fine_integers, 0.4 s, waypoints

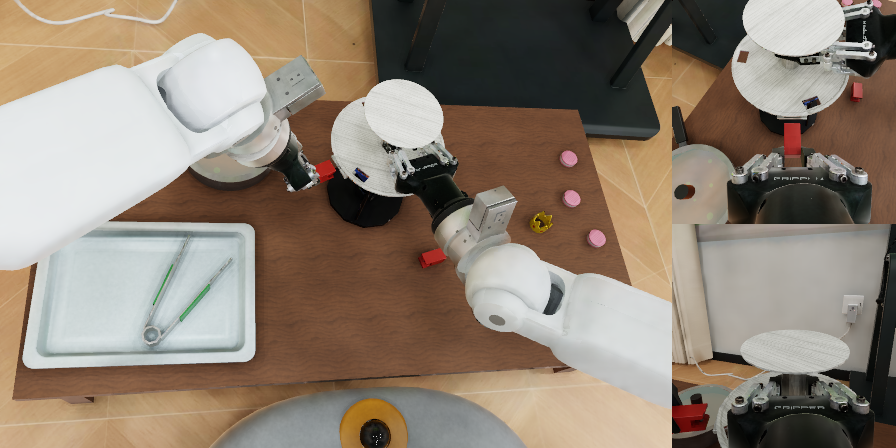R 600 -45 414, 93 27 -24, 28 -96 1, 26. L 535 72 381, 20 -46 -87, -91 -41 0, 20. Camera 158 198 1068, 39 -20 -90, -10 -98 18
60022,-4550,41406,-23182,-3416,-18231,2594,53511,7197,38071,23445,-15091,6233,1981

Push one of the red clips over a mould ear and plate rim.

60023,-4550,41406,-23182,-3416,-18231,1206,53896,6156,37943,23482,-15056,6177,708
